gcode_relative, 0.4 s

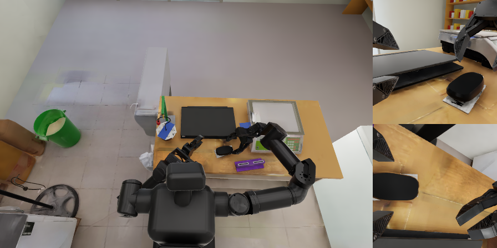R 377 -269 66, -16 56 -81, 96 27 0, 78. L 413 -92 90, 72 -61 -34, -29 18 -94, 44. Camera -115 -23 1255, 48 2 -88, 4 -100 0

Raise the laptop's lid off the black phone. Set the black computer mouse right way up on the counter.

T1 G91 G1 X-0.3 Y0.2 Z-0.2 A0.0 B0.0 C0.0 S77.7
T2 G91 G1 X20.0 Y-28.1 Z-27.4 A1.7 B-1.3 C-0.9 S44.1
